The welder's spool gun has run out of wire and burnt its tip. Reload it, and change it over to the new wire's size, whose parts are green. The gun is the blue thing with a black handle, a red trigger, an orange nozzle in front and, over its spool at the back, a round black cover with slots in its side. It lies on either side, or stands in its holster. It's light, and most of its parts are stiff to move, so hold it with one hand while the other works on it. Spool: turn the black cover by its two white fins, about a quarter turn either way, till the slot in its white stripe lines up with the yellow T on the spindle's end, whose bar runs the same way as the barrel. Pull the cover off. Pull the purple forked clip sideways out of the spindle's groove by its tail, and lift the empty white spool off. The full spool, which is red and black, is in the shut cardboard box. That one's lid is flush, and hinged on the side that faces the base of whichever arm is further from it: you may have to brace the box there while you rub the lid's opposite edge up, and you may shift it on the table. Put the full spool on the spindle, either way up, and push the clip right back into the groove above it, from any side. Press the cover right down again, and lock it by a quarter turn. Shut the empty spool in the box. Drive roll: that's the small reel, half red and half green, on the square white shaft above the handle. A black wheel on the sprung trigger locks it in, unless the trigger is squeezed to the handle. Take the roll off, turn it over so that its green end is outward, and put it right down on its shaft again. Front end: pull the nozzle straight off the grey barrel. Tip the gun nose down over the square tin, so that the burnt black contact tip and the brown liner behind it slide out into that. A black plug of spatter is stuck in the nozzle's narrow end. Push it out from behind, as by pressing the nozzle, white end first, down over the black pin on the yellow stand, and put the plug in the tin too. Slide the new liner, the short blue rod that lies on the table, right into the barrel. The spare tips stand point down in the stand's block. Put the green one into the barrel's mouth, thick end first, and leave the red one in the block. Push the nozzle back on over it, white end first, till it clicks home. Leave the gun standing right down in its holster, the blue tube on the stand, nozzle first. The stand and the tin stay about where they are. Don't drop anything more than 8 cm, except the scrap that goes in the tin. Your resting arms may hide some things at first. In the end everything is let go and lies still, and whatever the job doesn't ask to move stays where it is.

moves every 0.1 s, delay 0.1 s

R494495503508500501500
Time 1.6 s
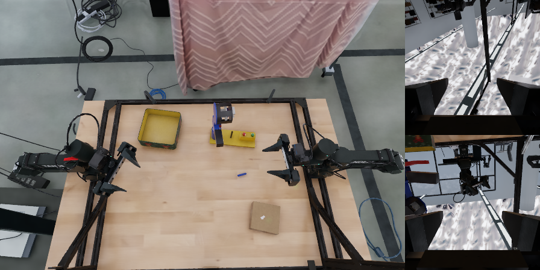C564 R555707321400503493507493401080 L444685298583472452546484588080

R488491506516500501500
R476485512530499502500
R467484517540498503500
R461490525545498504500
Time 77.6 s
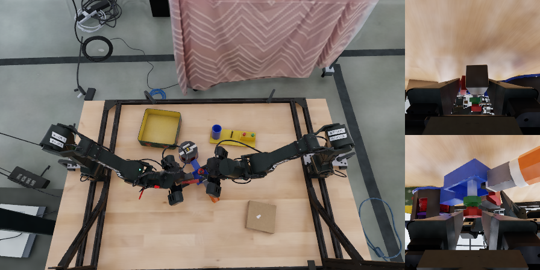C564 R496729318420558518478499402023 L484740312569570519474499597040

hold
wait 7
R507497501504495495490
R514494502508490489490
R526490504515482481490
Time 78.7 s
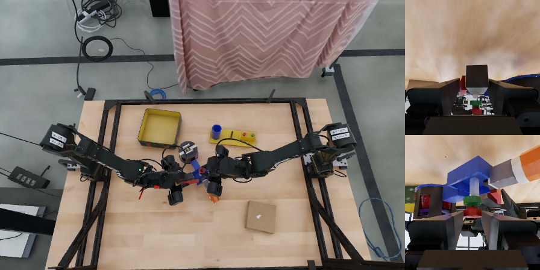C564 R498727319422561517481503402023 L483740312569570519474499597040

R534488505520476475490
R539493506522473472490
R540499506522473471490
R540505507522474471490
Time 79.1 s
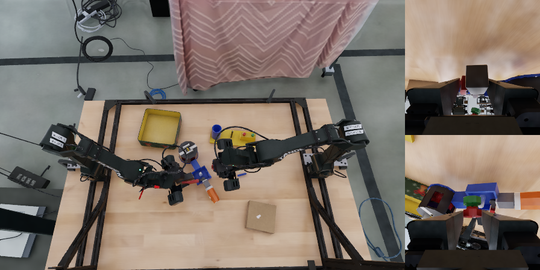C564 R511724321441580512520529407023 L483740312569570519474499597040

R541508508522473471490
R540512508522473472490
R540516508523473472490
R540520508523473471490
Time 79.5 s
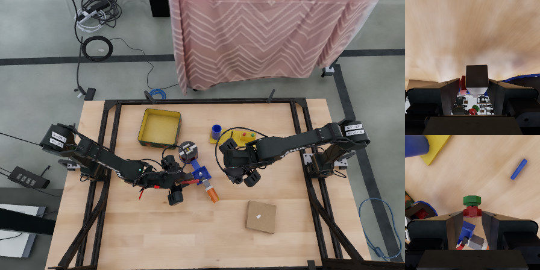C564 R528727324469592522565538434023 L483740312569570519474499597040

R540523509523473471490
R540530509522473471490
R539536509522473471490
R533537508519478476490
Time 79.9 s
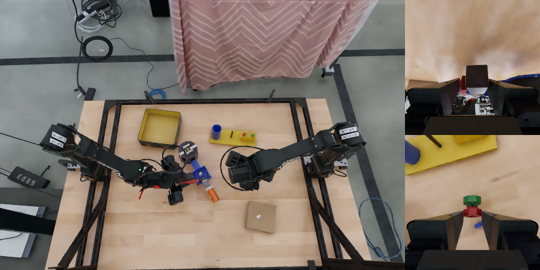C564 R544737328492589544595520476023 L483740312569570519474499597040

R527535506516482481490
R514528503508490490490
R505522501503496496490
R500511500
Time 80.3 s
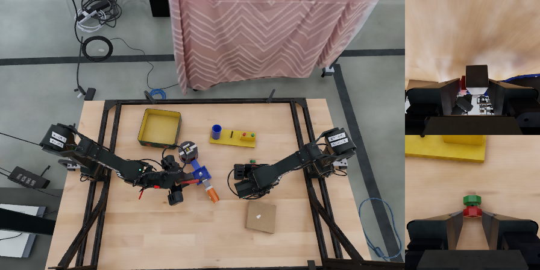C564 R553750330500581559600501499023 L483740312569570519474499597040

R500503500
R500500500500500500514
R499500500500500500513
R500500500500500500511
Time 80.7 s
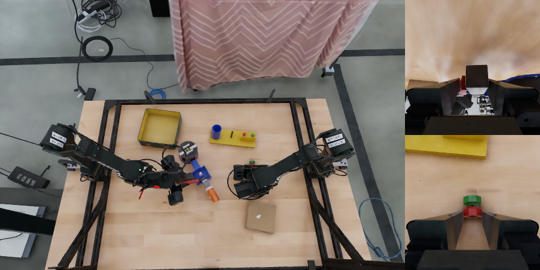C564 R553751330500581559600501499029 L483740312569570519474499597040

hold
hold
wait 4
R500489500498500500500
R500478500496500500500
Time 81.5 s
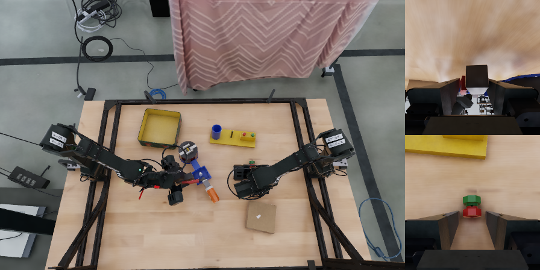C564 R553751330500581559600501499035 L483740312569570519474499597040

R500473503481499501500
R500475504466499501500
R501484505458498501500
R499490504457498502500
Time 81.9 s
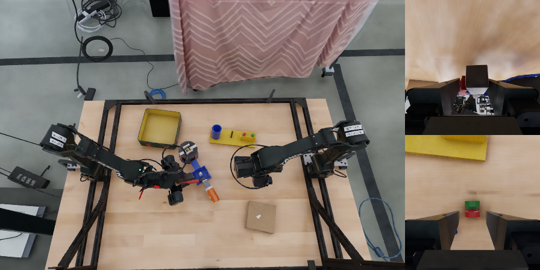C564 R553742331500595530600500499035 L483740312569570519474499597040

R500497504457498502500
R500501505457498502500
R500508504460498501500
R499512504464499501500
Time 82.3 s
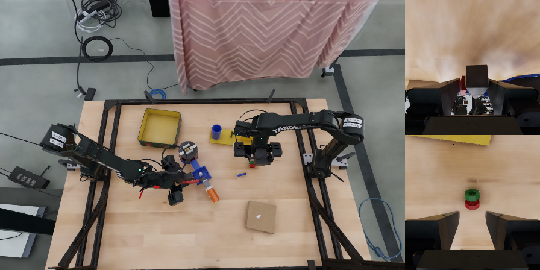C564 R553741333500596471600500500035 L483740312569570519474499597040

R499511502474499501500
R500509501482499501500
R500505500491500500500
hold
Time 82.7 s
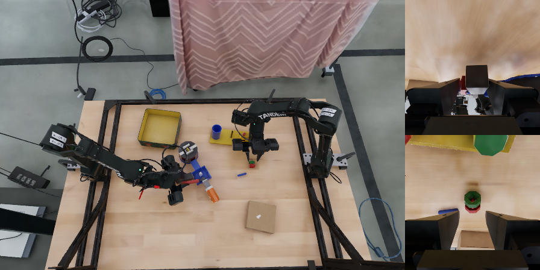C564 R552745334500581441600501500035 L483740312569570519474499597040

hold
hold
hold
R500506500
R500512499500501499500
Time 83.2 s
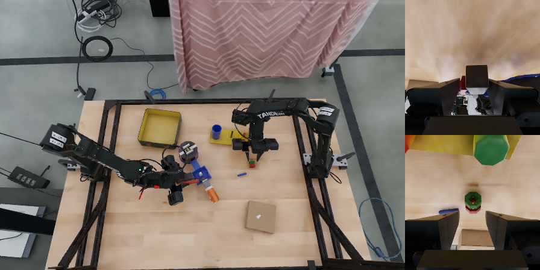C564 R552746334500580440600500500035 L483740312569570519474499597040

R501515498
R501515499500502499500
R501509499500501499465
R500503499500500500465
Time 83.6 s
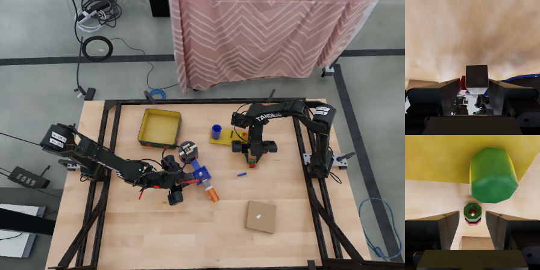C564 R552751334499580440600499498029 L483740312569570519474499597040

R500500500500500500477
R500500499500500500477
R499488499501500500477
R499476499501499501490
R482461495513491509490
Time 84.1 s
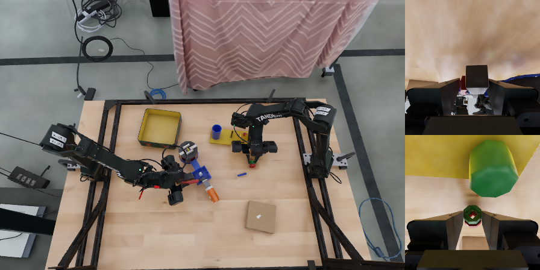C564 R552748333500580440600499498023 L483740312569570519474499597040

R467453491524483517490
R457455488530478522490
R456463489531478522490
R455471489532477522490
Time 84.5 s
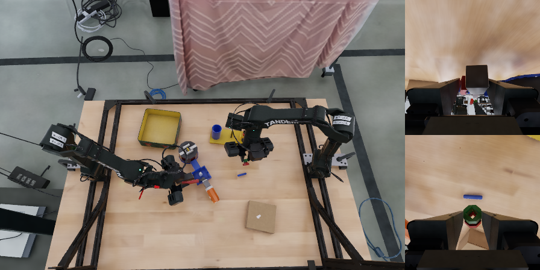C564 R540732330490594467595518525023 L483740312569570519474499597040

R454475489533477523490
R453481489533477524490
R453485489533477523490
R454492489532477523490
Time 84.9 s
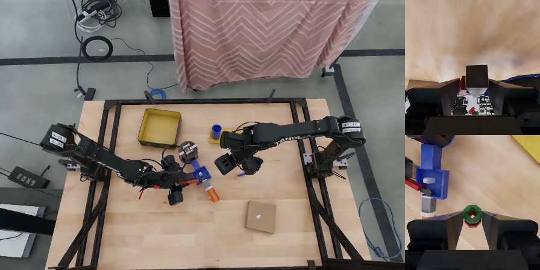C564 R521724324463593501572527564023 L483740312569570519474499597040

R454495487532477523490
R457505488531478521490
R459510489529480520490
R470511492521485515490
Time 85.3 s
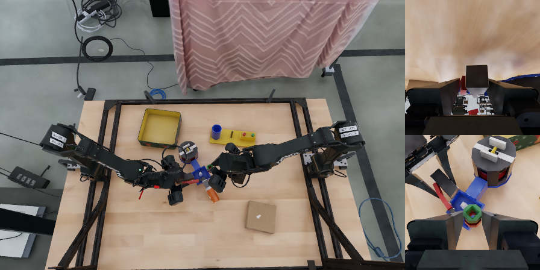C564 R503724319432571519538511592023 L483740312569570519474499597040

R480508494514490510490
R491504498506496505490
R498501500502499502490
hold
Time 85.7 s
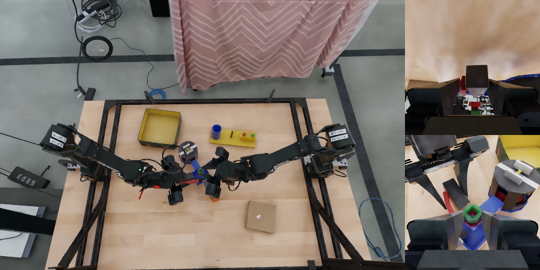C564 R496727317421558521525500597023 L483740312569570519474499597040

hold
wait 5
R499502500
R499505500
R499508501
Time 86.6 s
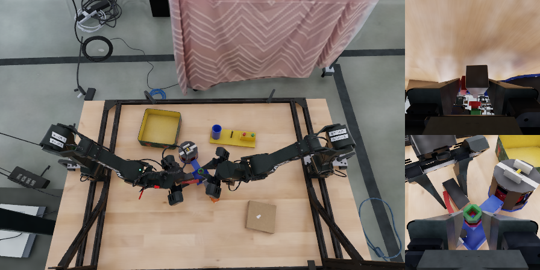C564 R496727317421558521525500597023 L483740312569570519474499597040

R500512501500500501490
R500513500
R500512500
R499512501
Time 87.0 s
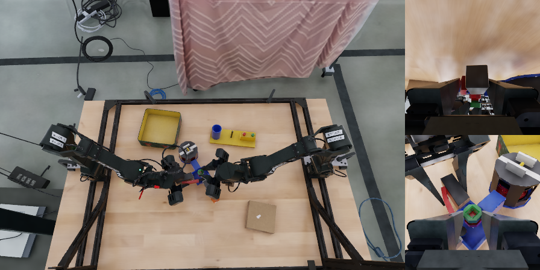C564 R496731317420557521525501597023 L483740312569570519474499597040

R499513501
R500507500
R500502500
hold
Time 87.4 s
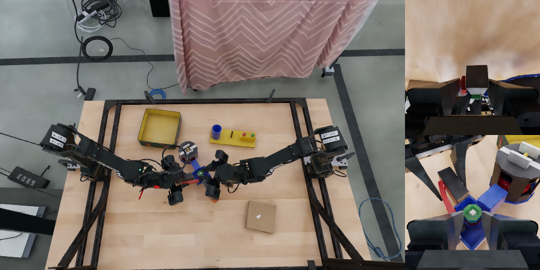C564 R496735317421557521526501597023 L483740312569570519474499597040

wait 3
R500500500500500500514
R500501500500500499508
R500500500500500499506
hold
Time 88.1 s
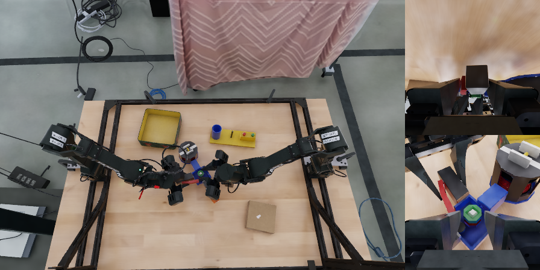C564 R496735317421558521525500597031 L483740312569570519474499597040

R501489500499501501500 L501491500497498499490
R504480500497501500500 L501482499493496498490
R518464501486503500500 L505476498481489495490
R532455501476505500500 L507475496471483493490
